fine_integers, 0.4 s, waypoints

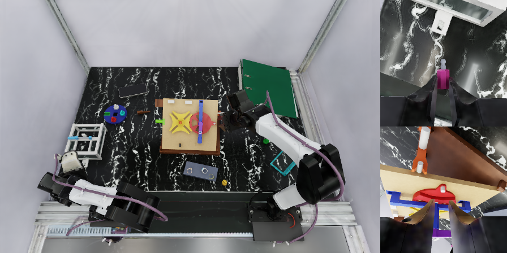R 328 -110 153, 51 15 -84, -79 -30 -53, 20. L 123 446 47, 67 25 -70, 35 -94 0, 16. Camera -178 10 968, 51 1 -86, 0 -100 -1
32850,-11042,15278,-21797,15245,-4850,2019,12300,44638,4722,-27339,-5024,-11434,1636

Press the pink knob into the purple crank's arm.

32840,-11048,15270,-21818,15245,-4852,2024,12325,44517,5239,-27465,-4985,-11429,0
